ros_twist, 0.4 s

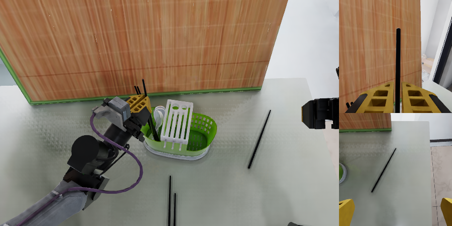R 275 -358 315, 49 -2 -87, -1 -100 1, 93. L 344 71 292, 77 -61 17, -63 -76 13, 4. Camera 32 22 849, 44 -2 -90, -5 -100 -1

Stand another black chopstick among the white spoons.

right_twist: {linear: {x: 0.000, y: 0.000, z: 0.000}, angular: {x: 0.00, y: 0.00, z: 0.00}}
right_gripper: {position: 0.093}
left_twist: {linear: {x: 0.001, y: -0.001, z: -0.084}, angular: {x: 0.05, y: 0.05, z: 0.00}}
left_gripper: {position: 0.000}
